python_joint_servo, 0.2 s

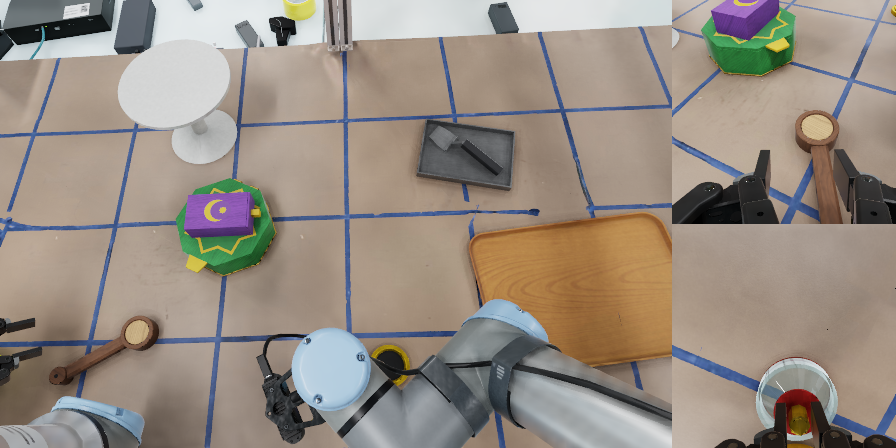R joints 132 -85 129 -135 -91 -73, 225 8 55, 0 0 -100, 90 43 0, 18. L joints -12 -86 -132 -100 59 155, 301 495 130, 38 -72 -58, -89 -46 -1, 45. Camera 180 -19 796, 41 4 -91, -2 -100 -5
right.servo_j([2.310, -1.475, 2.256, -2.363, -1.583, -1.266])
right.gripper.move(0.018)
left.servo_j([-0.208, -1.502, -2.297, -1.744, 1.022, 2.711])
left.gripper.move(0.045)

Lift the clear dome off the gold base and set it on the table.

right.gripper.move(0.036)
left.servo_j([0.070, -1.599, -2.344, -1.707, 1.110, 2.824])
left.gripper.move(0.044)
